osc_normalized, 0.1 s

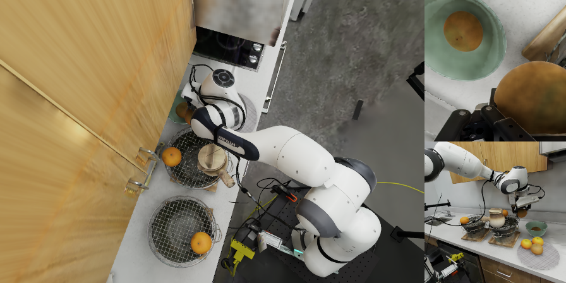R 677 -35 400, 23 23 -95, -88 46 -10, 67. Camera 353 220 1510, 18 -20 -96, -76 -65 0

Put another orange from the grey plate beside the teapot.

[-0.004, 0.086, 0.013, 0.007, 0.015, -0.016, 0.38]
